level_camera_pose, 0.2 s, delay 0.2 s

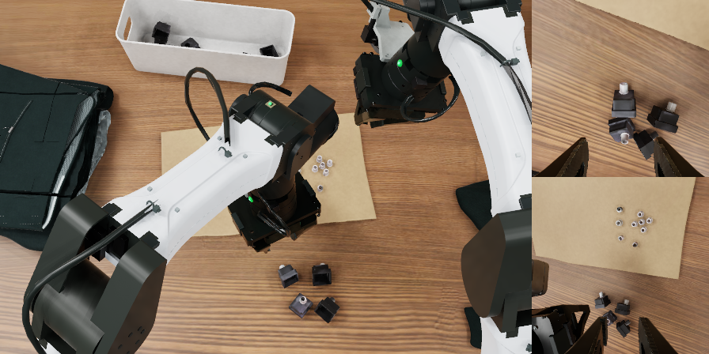R 115 695 403, -34 94 2, 93 34 11, 22. L 1 815 285, 6 98 -17, 89 3 45, 41. Camera 910, -2 91 42, 100 2 0
R529674351466594502593534511022 L500704321506598483589503545041

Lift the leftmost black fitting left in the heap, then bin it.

R529674351466594502593534511023 L502706316507598484587501548041
